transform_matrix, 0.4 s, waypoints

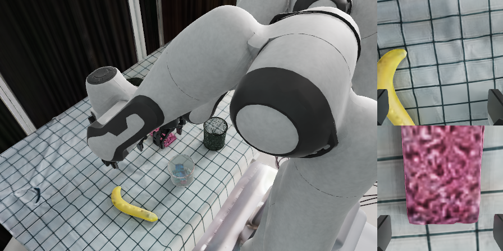R 496 111 25, -1 0 -100, -4 -100 0, 85. L 478 312 153, 0 0 -100, -9 -100 0, 85. Camera 18 548 880, 42 -48 -77, -75 -66 -1
right matrix: 0.999 -0.039 -0.008 0.496 -0.039 -0.999 -0.004 0.111 -0.007 0.004 -1.000 0.025; gripper: 0.085
left matrix: 0.996 -0.090 -0.004 0.478 -0.090 -0.996 -0.004 0.312 -0.004 0.004 -1.000 0.153; gripper: 0.085

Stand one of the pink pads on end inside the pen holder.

right matrix: 0.999 -0.041 -0.005 0.497 -0.041 -0.999 -0.002 0.111 -0.005 0.002 -1.000 0.026
